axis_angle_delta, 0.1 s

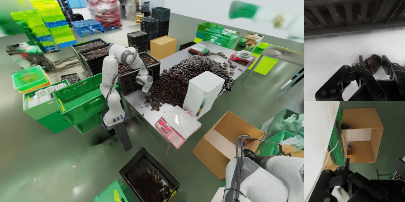R 345 -440 399, 48 2 -88, 0 100 2, 87. L 434 656 15, 8 48 -87, 99 -17 0, 41. Camera -131 -254 994, 40 54 -74, 80 -60 0

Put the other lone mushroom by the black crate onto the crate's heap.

right gripper: 8.7
left position: -0.2 -1.1 1.9
